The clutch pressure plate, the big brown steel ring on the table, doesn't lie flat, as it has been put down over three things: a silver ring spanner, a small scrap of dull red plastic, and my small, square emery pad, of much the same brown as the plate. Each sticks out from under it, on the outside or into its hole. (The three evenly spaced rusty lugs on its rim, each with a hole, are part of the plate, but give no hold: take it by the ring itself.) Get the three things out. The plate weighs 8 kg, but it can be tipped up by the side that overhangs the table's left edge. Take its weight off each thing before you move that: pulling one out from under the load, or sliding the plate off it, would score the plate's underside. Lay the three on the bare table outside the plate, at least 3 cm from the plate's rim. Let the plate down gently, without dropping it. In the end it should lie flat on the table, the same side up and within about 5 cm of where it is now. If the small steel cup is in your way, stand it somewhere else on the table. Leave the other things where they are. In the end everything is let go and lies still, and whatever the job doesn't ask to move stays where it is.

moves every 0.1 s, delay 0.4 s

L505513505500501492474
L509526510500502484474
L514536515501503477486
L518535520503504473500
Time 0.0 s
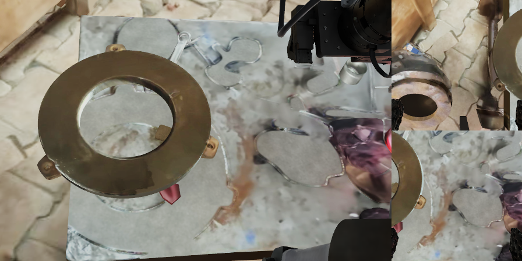C556 R558607353495589545599500511094 L422606342497589546600499507094

L521532524505505471500
L522530526506505470500
L523530525507505470500
L523529525507505470500
L523528524507505470500
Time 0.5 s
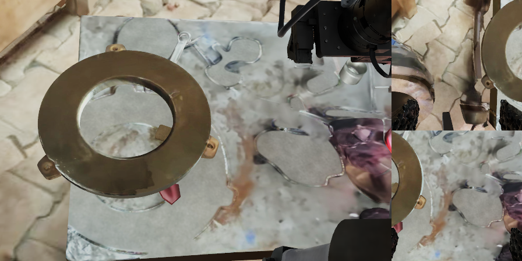C556 R558607353495589545599500511094 L424618343511590542598484509068

L522527525507505469500
L522527524507504469500
L521526523507504469500
L521526522508504469500
L520525521508503468500
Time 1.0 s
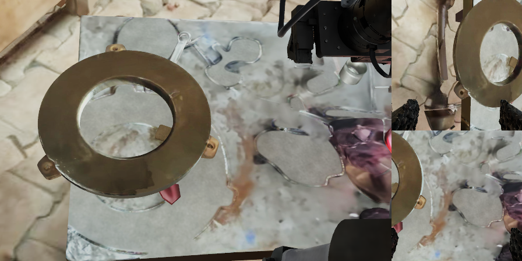C556 R558607353495589545599500511094 L430636350544580540586449507068

L520524520508503468500
L519523520507503468500
L519522519508503470500
L519521516508503472500
L515509510508502479500
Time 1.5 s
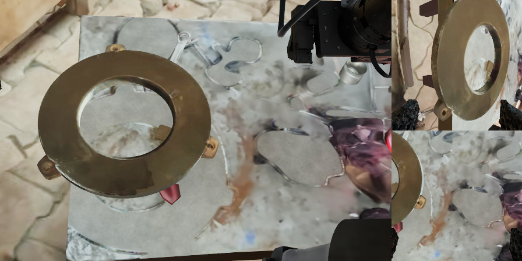C556 R558607353495589545599500511094 L437653357570560539564423505068

L516506509507502485500
L516504507507501490500
L517508506505501492500
L513507503502500492500
L511506504501500492500
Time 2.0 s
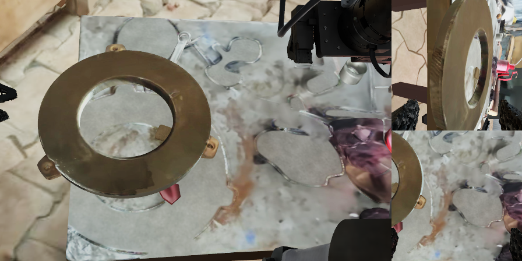C556 R558607353495589545599500511094 L441666363583539539541409503068

L510504503501500492500
L511505501500501492500
L512505500499501492500
L511504499499501492500
L511504499499501492500
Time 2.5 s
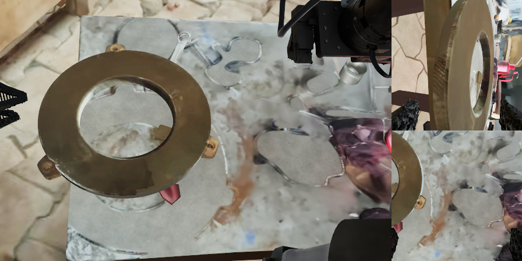C556 R558607353495589545599500511094 L444670365584536541540408499068

L511504498499501492500
L511503498499502493500
L510500497499502493500
L509498496499502493500
L507497496499501493500
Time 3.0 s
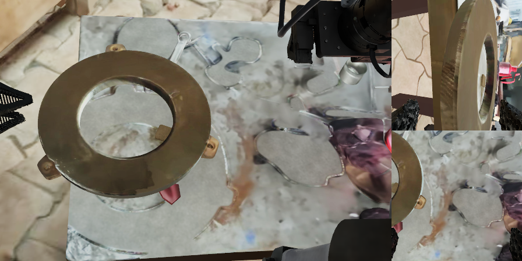C556 R558607353495589545599500511094 L445674367584535542540408499068

L507497496499501493500
L508497495499501493500
L508496495499502493500
L507497495499502493500
L505497497499501495500
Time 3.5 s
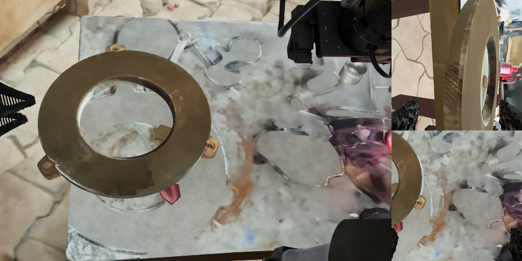C556 R558607353495589545599500511094 L446675367584535542540408498068

L503498498500501497500
L502498499
hold
hold
hold
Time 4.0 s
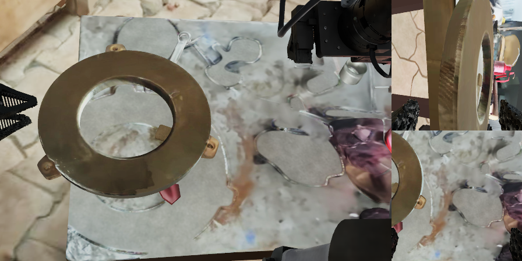C556 R558607353495589545599500511094 L448675366586531541535406498068

hold
L508503503
L517506507
L522508510
L519506515
L512505518502497502500
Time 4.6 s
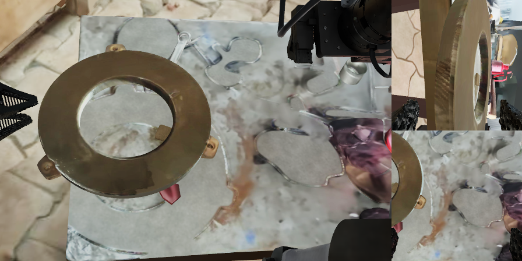C556 R558607353495589545599500511094 L448674366587530540533406498068

L503504516502496503500
L501505515502496503500
L501505513502496504500
L503507512502496504500
L504507511501496504500
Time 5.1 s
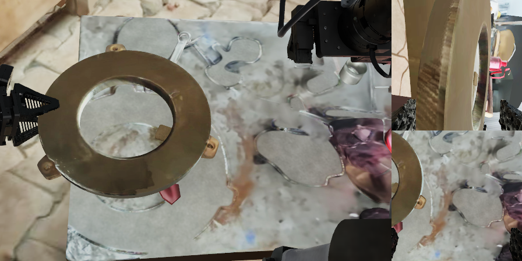C556 R558607353495589545599500511094 L458676367589528537530405499068

L503506513502496504500
L502505513502496505500
L500505513502496505500
L497504511502496505500
L495504509502496504500
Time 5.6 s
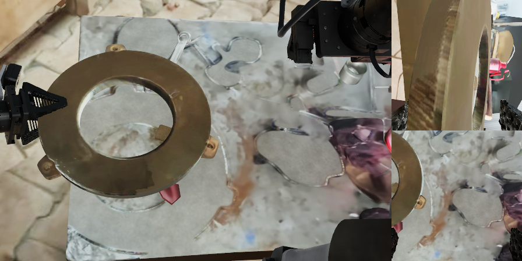C556 R558607353495589545599500511094 L461677368589527537529404499068

L495504509502496504500
L495504509502496504500
L495504508502496504500
L496503506502497504500
L497502504502498503460
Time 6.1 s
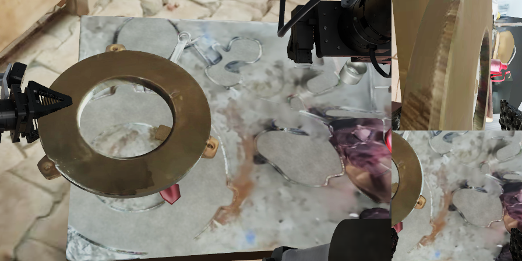C556 R558607353495589545599500511094 L463677370589528537530405500068

L498501503501499502460
L499500501501499501460
L500495501502501500463
L500496501502501500463
L500496501502501500463
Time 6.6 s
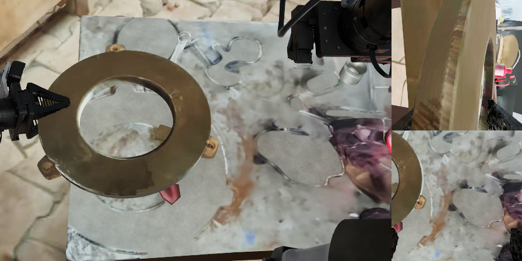C556 R558607353495589545599500511094 L462679371586530540533406500043

L500496501
L500496501
L500496501
L500496501
L500496501
L500496501
L500496501
L500496501
L498480508509502498490
L495465515517503497490
L495465515516503497490
L497466514516504497490
L497466514516504497490
L497466514516504497490
L499467511515504496490
L500468509514505495490
L502469506512506494490
L503470504511506493490
L505471501510507492490
L505471501510507492490
L505471501510507492490
L505471501510507492490
L505471501510507492490
L505471501510507493490
L505471501509507493490
L505472501509506493490
L505473501509506493490
L505475501509506494490
L505476501509505494490
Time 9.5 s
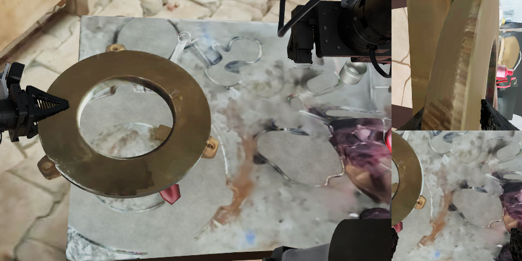C556 R558607353495589545599500511094 L461679371586531540533406501037

L504478501509505495490
L503479501509505496490
L500500500500500500490
L500500500
hold
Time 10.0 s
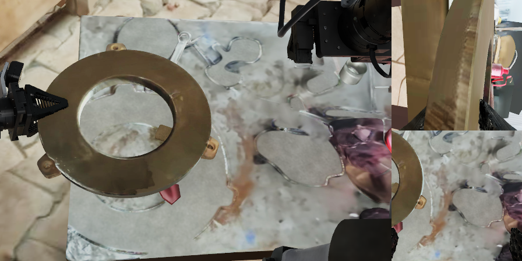C556 R558607353495589545599500511094 L461678371587528540531405500035

hold
L500496502502501500490
L500493503504501500490
L500489505506501501490
L500486506508502501490
L500486506508502501490
L499487506508501501490
L499487506508501501490
L499488506508501501490
L499488506508502501490
L500488506508502501490
L500488506507502501490
L500489506507502501490
L499490506507501500490
L499491506507501500490
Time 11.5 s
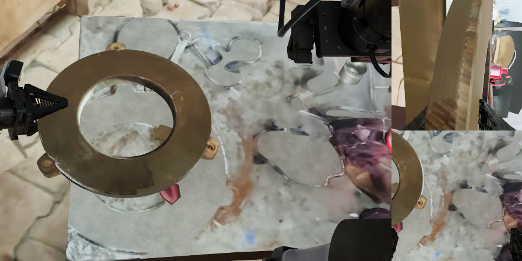C556 R558607353495589545599500511094 L461677371587528540530405500034

L499491506507501500490
L500491506507501500490
L500491506507501500490
L500491506507501500490
L499491506507501500490
L499491506507501500490
L499491506507501500490
L500491506507501500490
L500488506508502501490
L501486507508502502490
L501483507509502502490
L501481508510502503490
L501480508510502503490
L501479509511502504490
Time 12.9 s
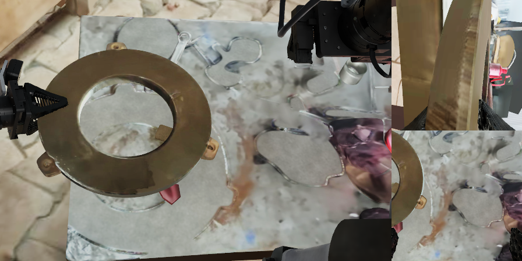C556 R558607353495589545599500511094 L461676371587528540531405500033

L501478509512502503490
L501478510512503503490
L502478510513503504490
L502477511514503504490
L502475511514503504490
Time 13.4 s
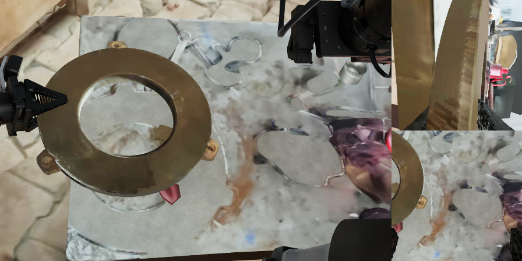C556 R558607353495589545599500511094 L461674371587530540533405500032

L502474512515504504490
L502472512516504504490
L503470512516504505490
L503468512517504505490
L503466513518504505490
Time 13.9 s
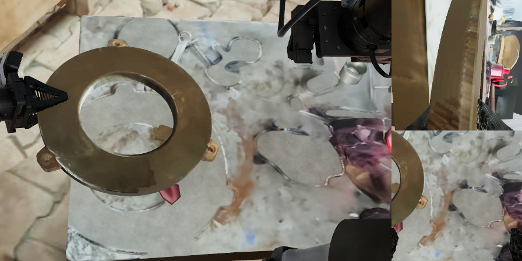C556 R558607353495589545599500511094 L462672371586532540535406500031

L503468513518504505490
L503469513519505504490
L503470513519505504490
L502471513519505503490
L502471513519505503490
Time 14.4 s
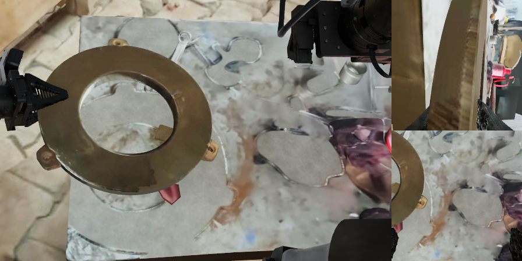C556 R558607353495589545599500511094 L462671371585534539537407501031

L503471513519505503490
L502471513519505503490
L502471513519505503490
R492511494501498500460 L503468514519505504490
R484522488503496501460 L503466514519505505490
R485520488503497501480 L503466514519504505490
R482515490508497501500 L503465515519504505490
R481515494510497501500 L504464516520504506490
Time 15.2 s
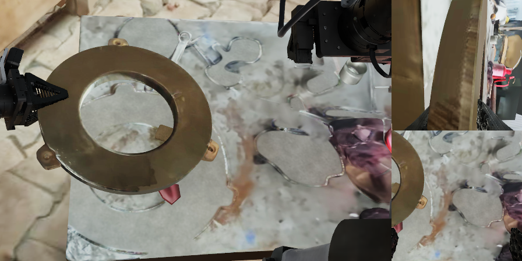C556 R558607353495589545599500511084 L462670371585535539537407501031

R484515495508498501500 L503465516520504505490
R484515495508498501500 L504462517520504506490
R483517496510499501500 L504459518521504507490
R486515496508499501500 L504460518521504507490
R485515495508499501500 L504458519521504508490
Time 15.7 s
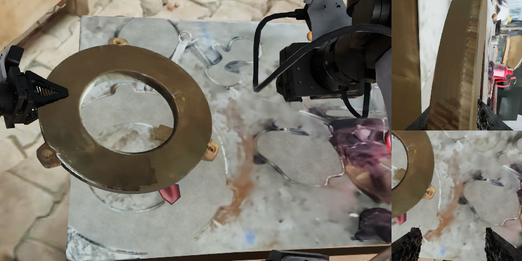C556 R551619345491590543598501518054 L462669371584537539539408502031

R484516497510500501500 L504457521522504508490
R485516496508499501500 L504458521522504508490
R485516495508500502500 L504456522523504508490
R484516497509500502500 L504454523523504509490
R485515497508500502500 L504456523523504508490
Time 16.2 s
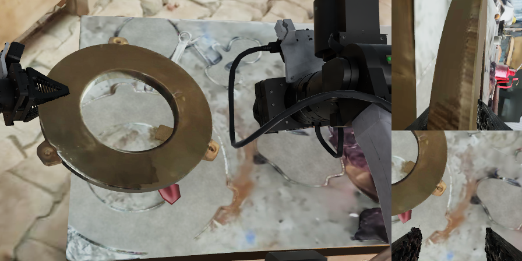C556 R544628340487587547597501524054 L462667371583540539542409504031

R485516495508501502500 L504454523523504509490
R484517496509501503500 L504453524523503509490
R486514498508501502500 L504454524523503509490
R486516497508502503500 L504453524523503509490
R483517498509502503500 L504453525524503509490
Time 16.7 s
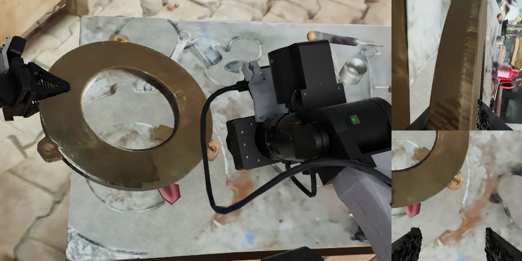C556 R537638334484585549595500531054 L463665371582543539545411504031

R485515498508502503500 L503454525524503509490
R485515498508502504500 L504453526524503510490
R484515499510503505500 L504451527524503510490
R480521496509502504500 L504449527524502511490
R480521497508503504500 L504448528524502512490
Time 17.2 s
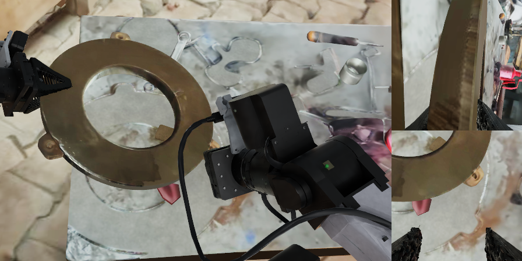C556 R529649328480583551592499538054 L464662371580546539548413505031

R482516502507506505500 L504448528524502512490
R483516504506508505500 L503447529524501512490
R483516504505508504500 L503448529525501512490
R484515504505507504500 L503448529525501512490
R488508506505507505500 L502450529525501511490
